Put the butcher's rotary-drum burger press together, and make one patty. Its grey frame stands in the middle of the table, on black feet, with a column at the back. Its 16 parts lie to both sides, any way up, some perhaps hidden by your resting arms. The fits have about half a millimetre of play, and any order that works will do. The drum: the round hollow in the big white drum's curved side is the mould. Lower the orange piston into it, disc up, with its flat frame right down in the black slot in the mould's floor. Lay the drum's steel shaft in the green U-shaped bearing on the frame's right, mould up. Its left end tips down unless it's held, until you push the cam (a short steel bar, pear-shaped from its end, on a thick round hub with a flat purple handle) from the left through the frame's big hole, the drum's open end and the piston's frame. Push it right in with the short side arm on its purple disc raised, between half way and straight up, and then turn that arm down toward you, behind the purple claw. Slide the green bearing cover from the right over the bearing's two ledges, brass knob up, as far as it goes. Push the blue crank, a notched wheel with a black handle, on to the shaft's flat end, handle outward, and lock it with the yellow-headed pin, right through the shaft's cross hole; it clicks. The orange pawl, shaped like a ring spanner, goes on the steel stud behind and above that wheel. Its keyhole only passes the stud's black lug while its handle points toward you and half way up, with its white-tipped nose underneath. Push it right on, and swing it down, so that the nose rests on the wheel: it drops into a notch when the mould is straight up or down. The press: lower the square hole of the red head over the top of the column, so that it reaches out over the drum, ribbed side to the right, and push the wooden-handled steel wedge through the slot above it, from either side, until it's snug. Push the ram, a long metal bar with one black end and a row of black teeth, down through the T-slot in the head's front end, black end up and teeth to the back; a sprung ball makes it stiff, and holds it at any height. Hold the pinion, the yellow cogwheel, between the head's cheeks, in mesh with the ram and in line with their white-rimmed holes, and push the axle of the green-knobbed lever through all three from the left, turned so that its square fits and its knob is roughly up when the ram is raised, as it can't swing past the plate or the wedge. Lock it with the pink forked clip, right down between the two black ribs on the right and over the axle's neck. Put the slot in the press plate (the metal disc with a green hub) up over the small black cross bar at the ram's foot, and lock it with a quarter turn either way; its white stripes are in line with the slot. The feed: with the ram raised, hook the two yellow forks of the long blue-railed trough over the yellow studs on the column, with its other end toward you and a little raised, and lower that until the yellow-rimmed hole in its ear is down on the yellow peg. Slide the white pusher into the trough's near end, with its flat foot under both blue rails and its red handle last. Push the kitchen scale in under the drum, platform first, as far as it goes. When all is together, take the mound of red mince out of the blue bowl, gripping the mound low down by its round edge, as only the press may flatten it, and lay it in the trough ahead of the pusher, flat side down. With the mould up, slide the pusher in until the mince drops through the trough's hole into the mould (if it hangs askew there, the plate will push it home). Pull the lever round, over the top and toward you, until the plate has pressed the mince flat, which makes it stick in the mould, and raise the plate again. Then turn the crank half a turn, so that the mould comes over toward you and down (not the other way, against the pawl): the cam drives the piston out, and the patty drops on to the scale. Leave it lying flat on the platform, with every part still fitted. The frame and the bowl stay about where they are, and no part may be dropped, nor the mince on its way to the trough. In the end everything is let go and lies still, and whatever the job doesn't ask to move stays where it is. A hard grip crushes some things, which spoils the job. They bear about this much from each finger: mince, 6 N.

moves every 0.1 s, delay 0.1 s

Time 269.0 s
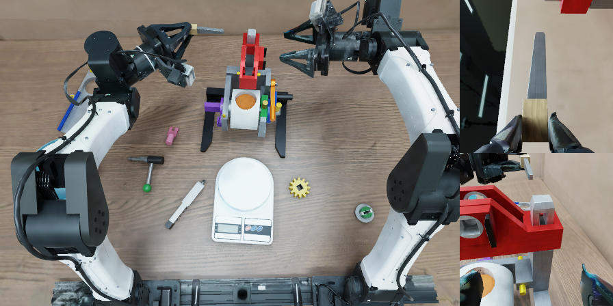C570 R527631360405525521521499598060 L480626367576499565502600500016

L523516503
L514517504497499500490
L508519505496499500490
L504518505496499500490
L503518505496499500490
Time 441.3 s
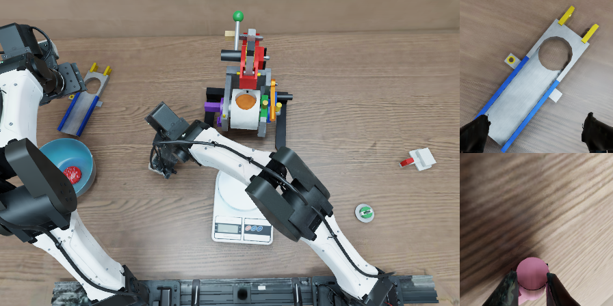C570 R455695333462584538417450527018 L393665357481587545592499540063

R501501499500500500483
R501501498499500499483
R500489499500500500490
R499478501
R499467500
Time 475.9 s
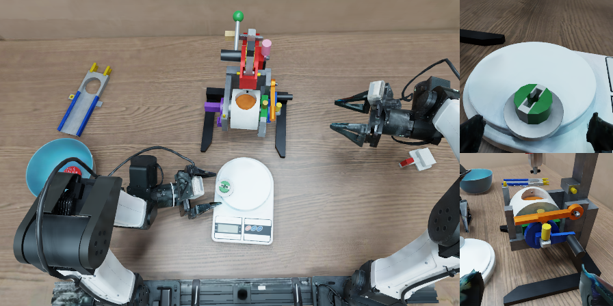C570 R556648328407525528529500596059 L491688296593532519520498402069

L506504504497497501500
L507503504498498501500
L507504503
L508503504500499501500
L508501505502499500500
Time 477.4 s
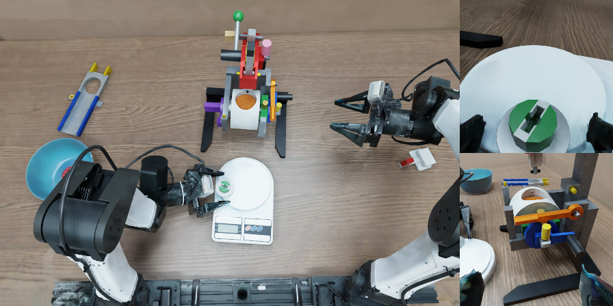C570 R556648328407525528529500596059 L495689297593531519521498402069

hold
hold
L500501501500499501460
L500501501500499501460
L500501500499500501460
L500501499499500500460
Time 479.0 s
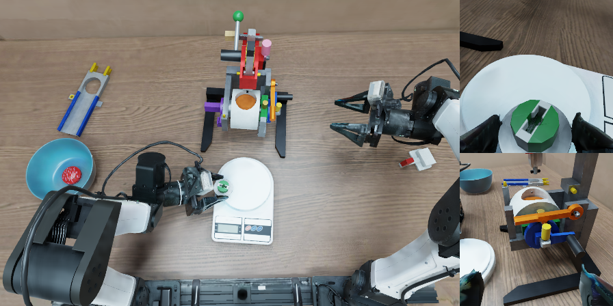C570 R556648328407525528529500596059 L494683296592535519523492403047

L502484506507502497490
L502483507508502496490
L502485506507502497490
L502488504505502497490
L501492501503502498490
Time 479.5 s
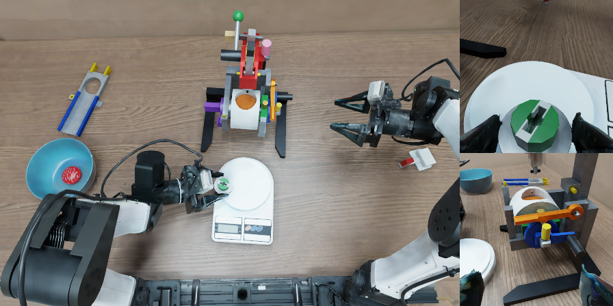C570 R556648328407525528529500596059 L495680297592533520522497403047

L501496500
hold
hold
hold
hold
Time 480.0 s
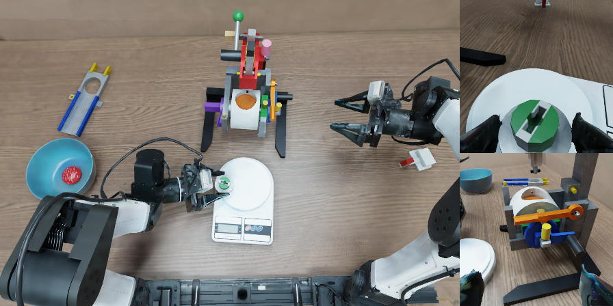C570 R556648328407525528529500596059 L495678297593532519521497402047

L503496509494493504490
L507492517488486508490
L509487521483481511490
L510486520479478512490
L508489516478476513490
L506490514479475513490
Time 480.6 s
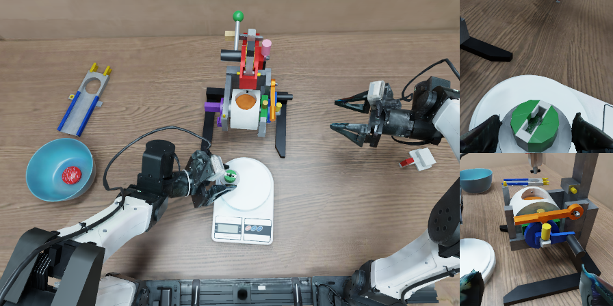C570 R556648328407525528529500596059 L500672300585547524536481409047

L502493513482476512490
L499495513484476512490
L497498512486476511490
L496498512488477511490
L494497512490476511490
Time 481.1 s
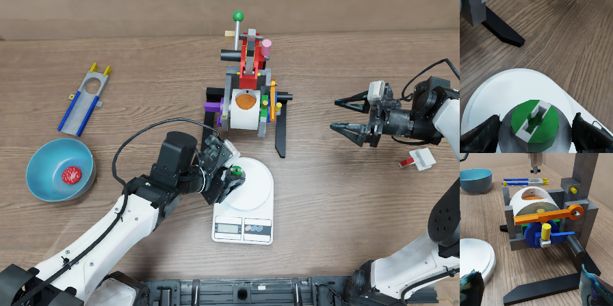C570 R556648328407525528529500596059 L502669301571565528559469425047

L493496512491476511490
L491496513492474511490
L490496514493472511490
L487495515494468512490
L485493516495465514490
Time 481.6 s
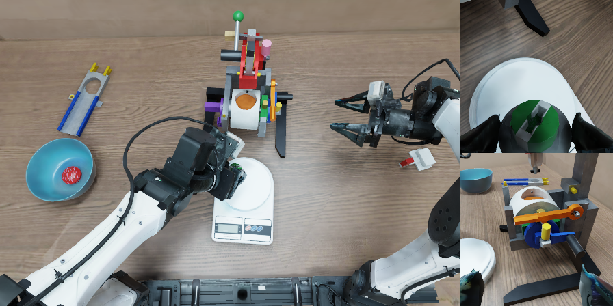C570 R556648328407525528529500596059 L501667302552578534580470447047

L483492517497462515490
L483492518499461517490
L482494519502461517490
L482495520505461518490
L482492521509461517490
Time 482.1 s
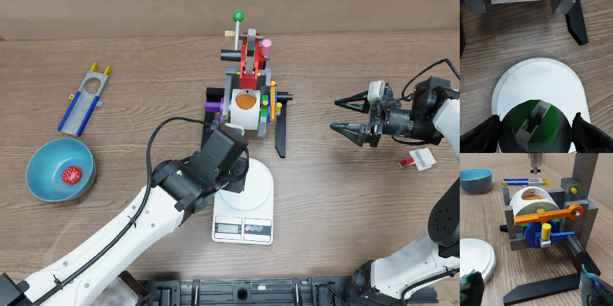C570 R556648328407525528529500596059 L499662304521587544597485482047

L483488522513462516490
L485484524519463515490
L488480525524463515490
L495476525529465515490
L500472526534467515490
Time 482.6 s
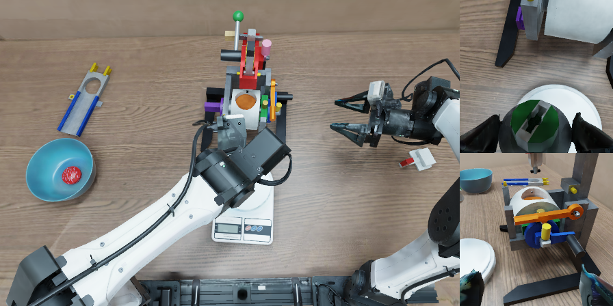C570 R556648328407525528529500596059 L499655309483578561597503523047

L511471525539472513490
L520471524542477512490
L527479522540484512490
L532486520537490512490
L529497521530494511490
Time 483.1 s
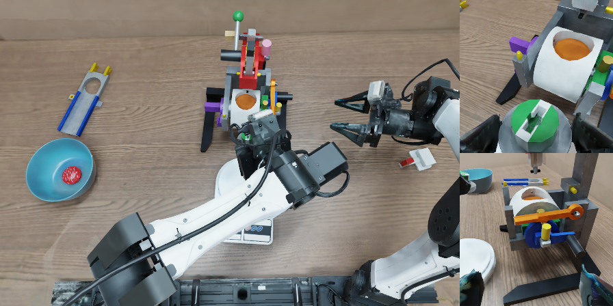C570 R556648328407525528529500596059 L511649315463550578591501542047

L525506521523497511490
L512508524517497510490
L503509525512498509490
L494505524509498509490
L485505523505497511490
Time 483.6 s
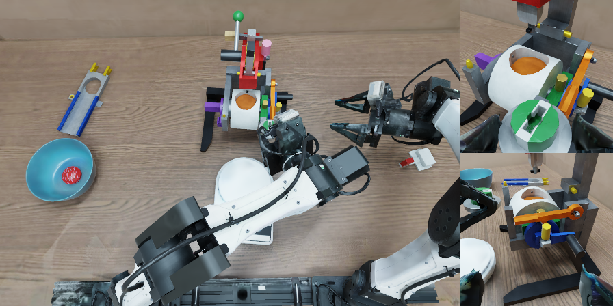C570 R556648328407525528529500596059 L521652324464536586590490542047

L478509520502497513490
L479509518502497512490
L480508514501497512490
L481506512501497511490
L482505511502497508490
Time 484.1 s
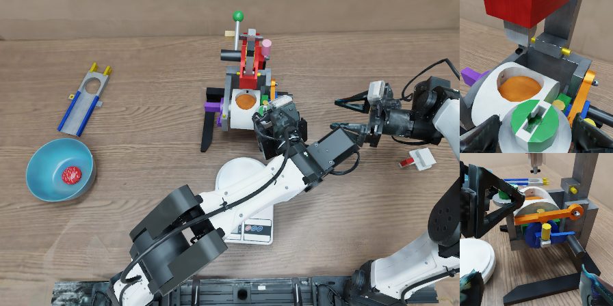C570 R556648328407525528529500596059 L517653332462533586590491543047

L482505510503497507490
L484504505502497507490
L486502500501497508490
L488500498501497507490
L489500498501497506490
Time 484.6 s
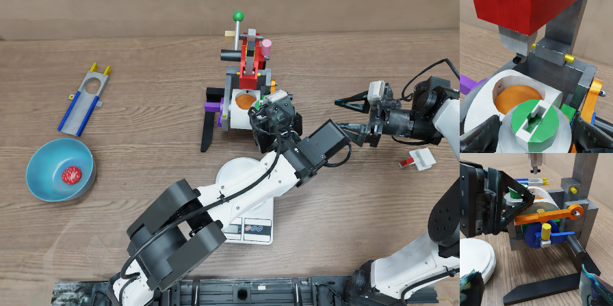C570 R556648328407525528529500596059 L516654335461532587590492543047

L489500498502497506490
L489500498502497505490
L489499498502497505490
L492496499502497503490
L495495500502498502490
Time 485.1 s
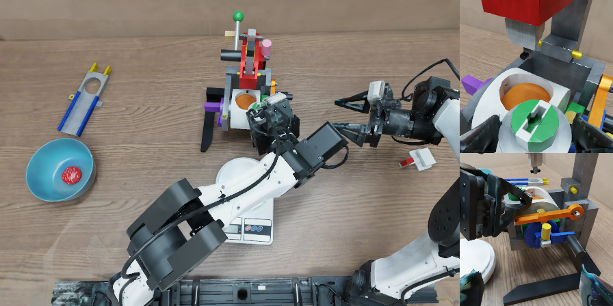C570 R556648328407525528529500596059 L514655334459530586590496544047

L497496500
L499497500
L500498500
hold
hold
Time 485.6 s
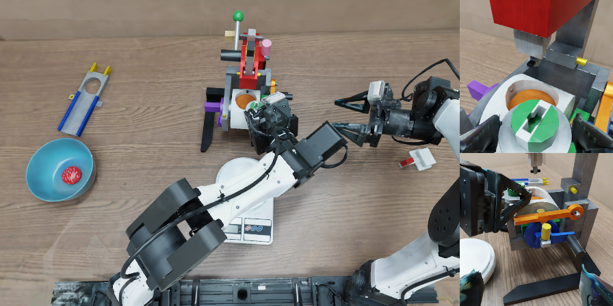C570 R556648328407525528529500596059 L513654334458528586589496545047

hold
L498500504499500501490
L496501509498501502490
L494500512
L494501512
L496503510498502501490
L498503509498503501490
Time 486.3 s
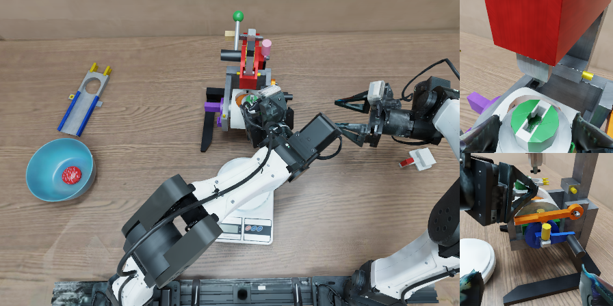C570 R556648328407525528529500596059 L510653339456527586589496546047

L499504509497503501490
L499504508497503501490
L501504506498502500490
L501505505498502500490
L501504506498502499490
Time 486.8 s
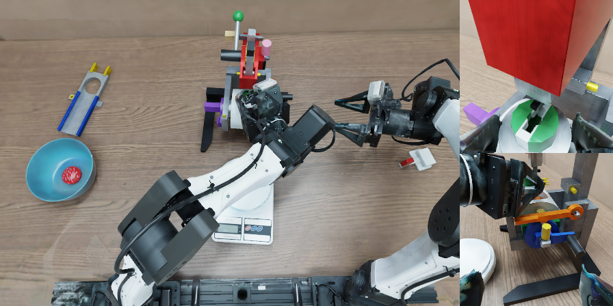C570 R556648328407525528529500596059 L508653342456527586589497546047

L501504506498502499490
L501504507499502498490
L502503507500502498490
L502504505
L502504503
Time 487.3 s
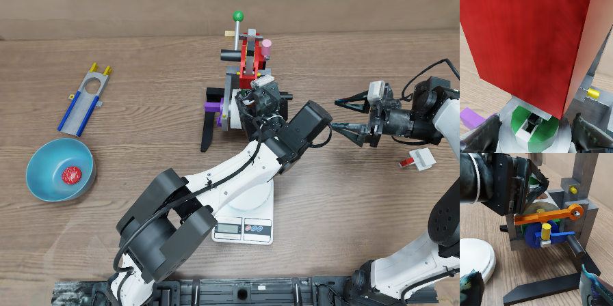C570 R556648328407525528529500596059 L508652344457527586589496545047

L501504502
L502505501
L502505501
L502505501
L501505501
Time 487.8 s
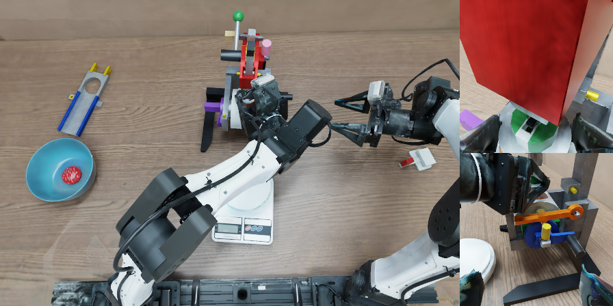C570 R556648328407525528529500596059 L508652344457527586589496545047

L502505501
L502504500
L502503500
L501503500
L501503500
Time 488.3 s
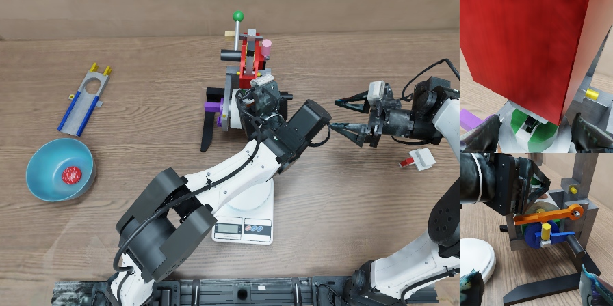C570 R556648328407525528529500596059 L508653344458528586589496545047

L501502500
L500502500
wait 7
L501501500499500500490
L501500500
L501499500
L501498500
L501497501
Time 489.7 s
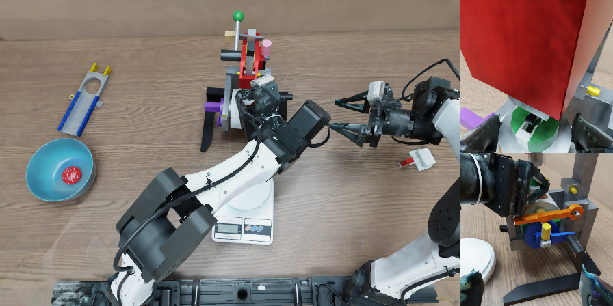C570 R556648328407525528529500596059 L508653344458528586590497544047

L501496501
L501496501
L501495501
L501494501
L501494501
L501492501
L501492501
